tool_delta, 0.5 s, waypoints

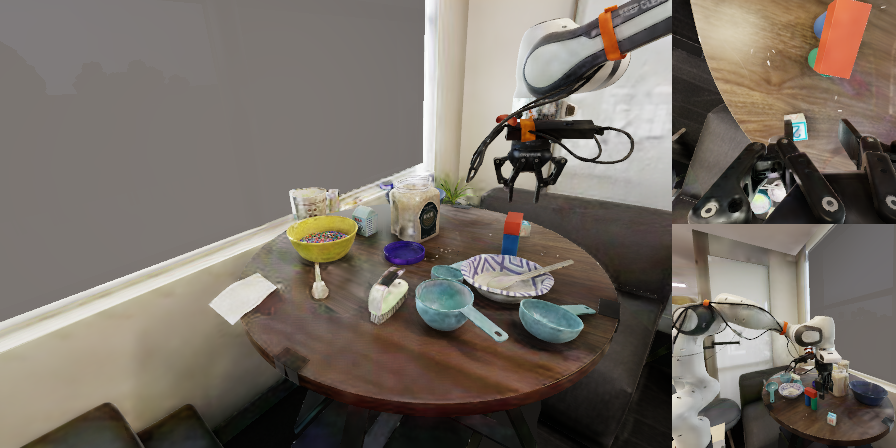R 404 267 719, -1 100 0, -93 -1 37, 48. Camera 374, -3 38 93, 100 9 0

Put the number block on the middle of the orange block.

R466489517501500489499
